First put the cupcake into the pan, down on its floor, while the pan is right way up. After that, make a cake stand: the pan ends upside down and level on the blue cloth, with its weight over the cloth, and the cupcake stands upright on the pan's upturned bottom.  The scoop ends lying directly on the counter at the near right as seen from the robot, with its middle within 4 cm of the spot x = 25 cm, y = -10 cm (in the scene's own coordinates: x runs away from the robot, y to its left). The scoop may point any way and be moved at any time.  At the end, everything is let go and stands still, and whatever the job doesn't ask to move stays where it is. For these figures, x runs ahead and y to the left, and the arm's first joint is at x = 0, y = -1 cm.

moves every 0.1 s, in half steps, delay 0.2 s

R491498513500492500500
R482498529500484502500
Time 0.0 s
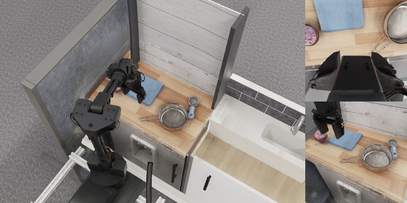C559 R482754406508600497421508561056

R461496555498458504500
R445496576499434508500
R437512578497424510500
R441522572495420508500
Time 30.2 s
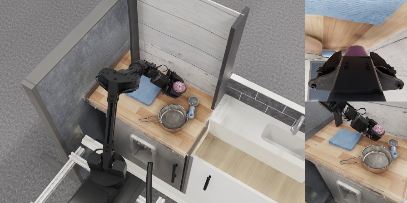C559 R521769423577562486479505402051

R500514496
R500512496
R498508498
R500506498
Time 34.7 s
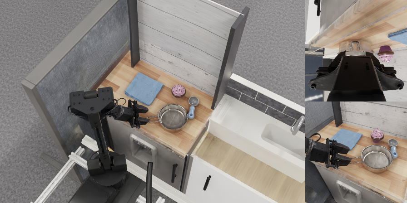C559 R492766394582556512513502401035

R500512504498504500500
R499504510500506498500
R495500516502512498500
R491500519500518500500
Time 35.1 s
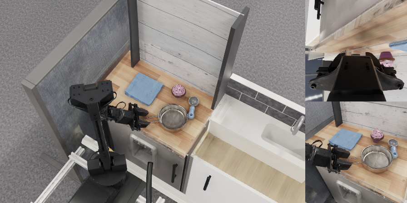C559 R492770394582556511513501401035

R491500521500520498500
R491502521500518498500
R491502519498514498500
R493502514500514498493
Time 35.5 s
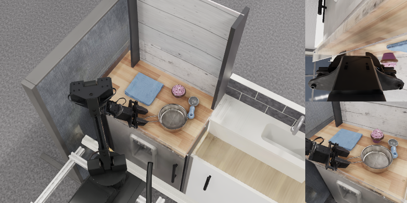C559 R491771397582557501501501400035

R493502514500514500493
R493502514498514500500
R495500510500508498500
R497498508500508498500
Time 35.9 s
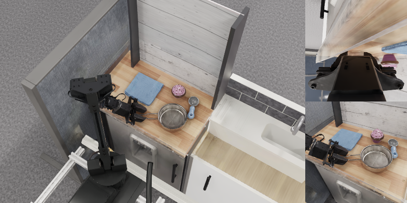C559 R490772399582557493492500400028

R497498508500510500500
R497498508500508500500
R500498504
hold
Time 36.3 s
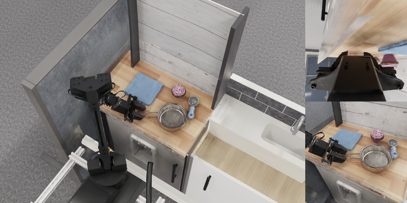C559 R489772401581557489487500401028

hold
hold
hold
hold
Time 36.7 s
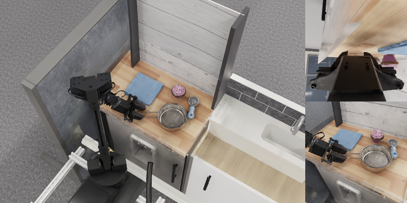C559 R489772401582557488486500401028

hold
hold
R496500500
R494500500
R496500500500500500479
